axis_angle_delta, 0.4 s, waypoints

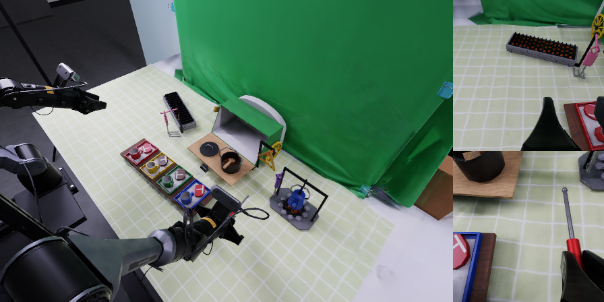R 342 -226 67, 69 15 -71, 15 -99 -6, 12. L 251 305 216, 83 3 -56, 3 -100 0, 44. Camera 125 -444 698, 45 48 -75, 74 -68 0

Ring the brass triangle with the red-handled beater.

right position: -1.0 -0.6 -3.1; rotation: -0.83 -0.48 0.27 4.1; gripper: 0.0
left position: 0.1 0.1 -0.2; rotation: 0.12 0.91 -0.38 0.7; gripper: 4.4
